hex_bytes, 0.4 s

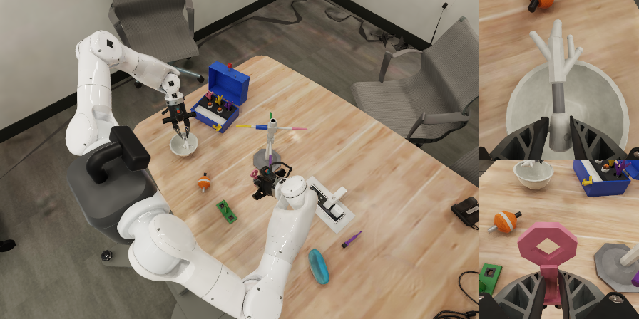R 62 958 480, -47 68 56, 72 -8 69, 12. L -256 1060 759, 12 86 -50, -95 -4 -30, 18. Camera 1146, 0 86 51, 100 0 0

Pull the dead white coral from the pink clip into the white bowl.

800800800800800800FFF7498178CB800800800D7D
